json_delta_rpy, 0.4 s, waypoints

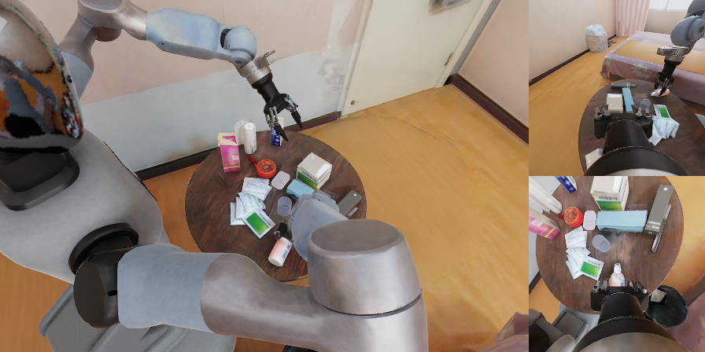R 352 -211 30, 4 29 -96, 33 -91 -26, 45. L 574 -15 185, 7 -70 -71, -99 -10 0, 70. Camera 54 -456 870, 40 44 -80, 74 -67 -1

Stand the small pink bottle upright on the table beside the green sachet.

{"right": {"position": {"x": -2.4, "y": -0.4, "z": 20.4}, "rotation": {"roll": 1.4, "pitch": -3.3, "yaw": 0.7}, "grip": 0.33}, "left": {"position": {"x": -0.3, "y": -0.1, "z": -0.3}, "rotation": {"roll": 0.3, "pitch": 0.4, "yaw": -0.4}}}
